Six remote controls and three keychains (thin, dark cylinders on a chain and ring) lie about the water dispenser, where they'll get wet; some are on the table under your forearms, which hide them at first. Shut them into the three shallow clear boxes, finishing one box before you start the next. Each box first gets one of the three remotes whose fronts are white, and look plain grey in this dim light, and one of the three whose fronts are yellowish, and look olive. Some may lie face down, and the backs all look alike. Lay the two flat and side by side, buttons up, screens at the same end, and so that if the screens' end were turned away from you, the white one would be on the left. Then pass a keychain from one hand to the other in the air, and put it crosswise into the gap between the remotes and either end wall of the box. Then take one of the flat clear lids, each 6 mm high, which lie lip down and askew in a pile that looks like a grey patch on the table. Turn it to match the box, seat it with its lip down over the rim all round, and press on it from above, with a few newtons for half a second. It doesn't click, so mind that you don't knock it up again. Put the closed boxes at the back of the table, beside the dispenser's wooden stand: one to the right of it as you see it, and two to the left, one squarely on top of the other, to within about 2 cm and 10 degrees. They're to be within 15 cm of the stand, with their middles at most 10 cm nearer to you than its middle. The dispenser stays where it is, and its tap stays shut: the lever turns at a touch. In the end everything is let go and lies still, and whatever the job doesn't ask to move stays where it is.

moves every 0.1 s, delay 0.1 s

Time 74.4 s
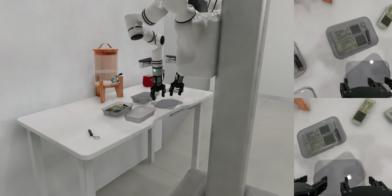C516 R543593584483598507582510556061e595507614 L516593566506598516581486556062e487497508

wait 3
R500503500 L499503500
R500506500 L500506500
R500506499 L501506500
R500506498 L502506500
R499507497 L501507500
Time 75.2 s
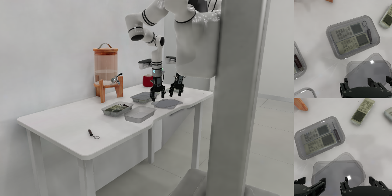C516 R542595585483598508582510556061e595508614 L515595566506599516581486556062e487497508

R500506497 L501505500e499495503
R500506497 L501505500e499494504
R500507498 L499505502
R500506498 L499505501
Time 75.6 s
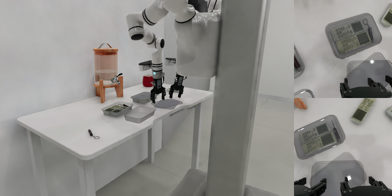C516 R542598585483598508582510556061e596508613 L515598566505599516581486556062e488497509

R500506498 L502506500
R500507498 L502507500
R500506498 L501506500
R500506497 L501505500e501496503
